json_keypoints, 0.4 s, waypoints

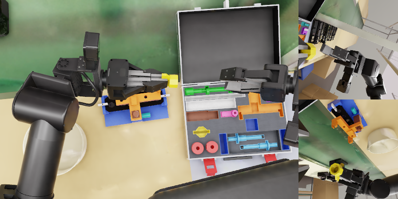R 289 -159 283, 37 81 -45, 30 36 88, 45. L 322 -7 281, -24 -97 -3, -89 21 40, 6. Camera 190 50 904, 15 -3 -99, -22 -98 0
{"right": {"points": [245.0, -256.5, 337.5, 279.1, -170.6, 254.3, 298.9, -147.5, 311.6]}, "left": {"points": [351.1, 109.5, 284.7, 310.2, -4.1, 286.0, 333.4, -9.6, 275.5]}}

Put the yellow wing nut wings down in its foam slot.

{"right": {"points": [256.6, -255.1, 328.8, 288.7, -157.3, 259.1, 295.5, -137.3, 320.8]}, "left": {"points": [341.3, 82.0, 264.3, 312.6, -32.4, 288.5, 328.9, -37.0, 277.9]}}
